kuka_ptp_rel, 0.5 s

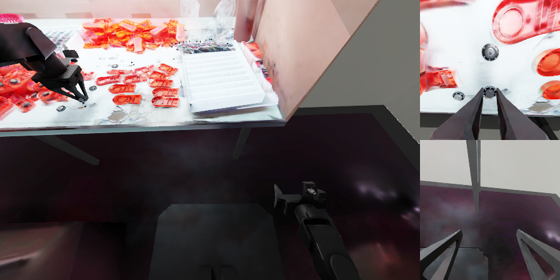R joints 41 9 -3 -116 -1 -3 19, 326 -262 -167, 83 -7 -55, 1 -99 14, 99. L joints 94 -61 -112 77 101 17 -73, 578 456 23, -3 1 -100, 5 -100 -1, 23. Torso joints 160. Base. Camera 220 23 353, 50 1 -87, 0 -100 -1

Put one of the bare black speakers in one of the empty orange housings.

L: PTP_REL {A1 2.33, A2 3.87, A3 0.46, A4 9.79, A5 1.85, A6 12.07, A7 -0.31}
L: GRIP(9.1)
